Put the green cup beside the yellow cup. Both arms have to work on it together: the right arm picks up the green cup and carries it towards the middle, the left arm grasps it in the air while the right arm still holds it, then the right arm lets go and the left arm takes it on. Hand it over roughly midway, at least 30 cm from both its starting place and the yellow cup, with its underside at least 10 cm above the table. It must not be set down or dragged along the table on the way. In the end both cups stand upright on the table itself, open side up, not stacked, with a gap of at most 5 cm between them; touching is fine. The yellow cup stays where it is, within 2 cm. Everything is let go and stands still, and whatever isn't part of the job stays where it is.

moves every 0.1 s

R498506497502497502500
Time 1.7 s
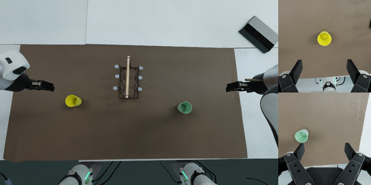C582 R613638272506600497600494494088e604581155 L399640274501600496600499492088e399583158

R496513494504494503500
R493525489508489506500
R489533481511484510500
R487538473513482512500
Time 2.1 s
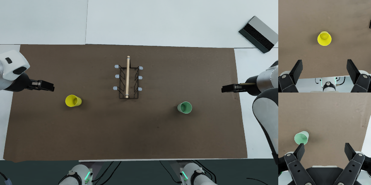C582 R612644273503600502600497502088e604581153 L399640274501600496600499492088e399583158

R487539467515481513500
R486539466515481513500
R484539466516481513500
R484539469516481513500
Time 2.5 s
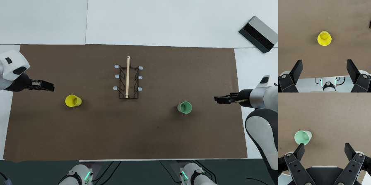C582 R609658266488598516597508524088e606579138 L399640274501600496600499492088e399583158

R484539471516481513500
R484539473516481513500
R485539474516481512500
R485538476516481512500
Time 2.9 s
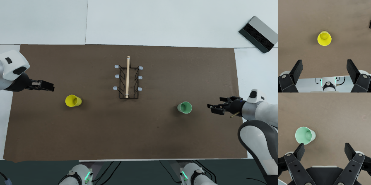C582 R606672260472593525589515544088e609579131 L399640274501600496600499492088e399583158

R485537477516481512500
R485537479516481512500
R486536480516481512500
R486536482516481512500
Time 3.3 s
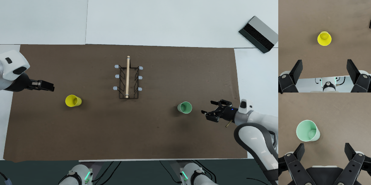C582 R603684256458586529577517561088e613580130 L399640274501600496600499492088e399583158

R487537485515482512500
R489535489515482511500
R492535493515482510500
R494532496514482510500
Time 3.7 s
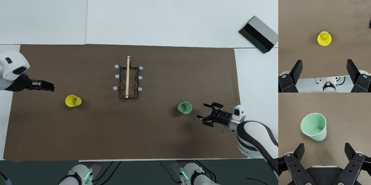C582 R599696250440573532559515579088e618581135 L399640274501600496600499492088e399583158

R495528498513482510500
R497523502513482510500
R499518506514482510500
R500516509514482509500
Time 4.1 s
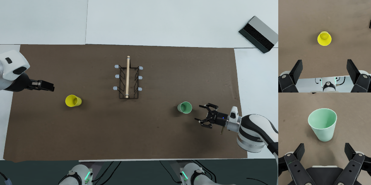C582 R597703248425560528542509590088e615581148 L399640274501600496600499492088e399583158

R501516510514482509500
R502513510510487505500
R503514509506491503500
R503512508505494502500
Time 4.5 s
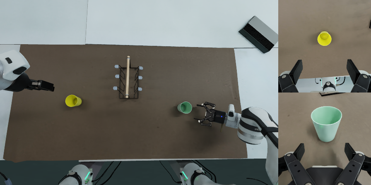C582 R596707248419554522528503596088e607584163 L399640274501600496600499492088e399583158

R503506507505496503500
R503505506504498503500
R504505506503500503500
R503504506503501503500
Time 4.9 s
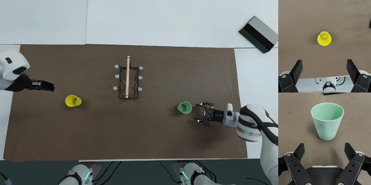C582 R596710249418553520525502597088e604585169 L399640274501600496600499492088e399583158

R502503506503501502500
R502501506503500502500
R501499506502500502500
R501498507502501502500
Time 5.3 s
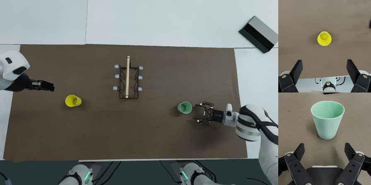C582 R596711249418553520525502597088e604586170 L399640274501600496600499492088e399583158

R502498507502501502500
R502498506502501502500
R502499505
R502500503
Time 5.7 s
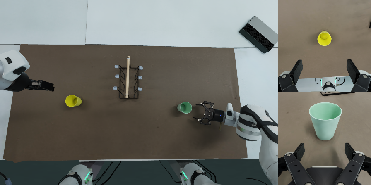C582 R597710250417551522526501597088e604586170 L399640274501600496600499492088e399583158

hold
hold
hold
hold
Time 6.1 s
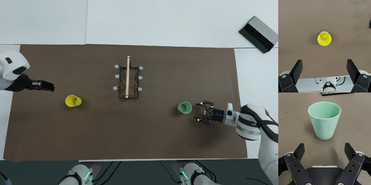C582 R597710250417551522526500597088e603587171 L399640274501600496600499492088e399583158

hold
R494499501
R489499502
R478499505
R471500506
R467500507
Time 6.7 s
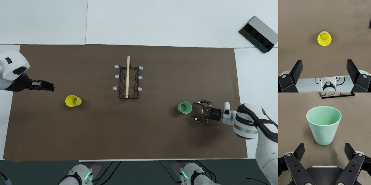C582 R591710252416550522525500597088e602587172 L399640274501600496600499492088e399583158

R465501507
R468500505
R472499503
R478497501498502499500
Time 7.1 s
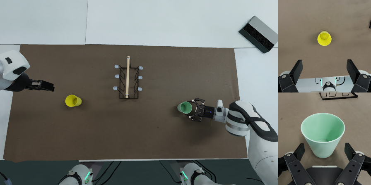C582 R582711255416550521523499597088e600587172 L399640274501600496600499492088e399583158

R482496500498503500500
R487496499498503500500
R490496498498503500500
R494496497498503499500
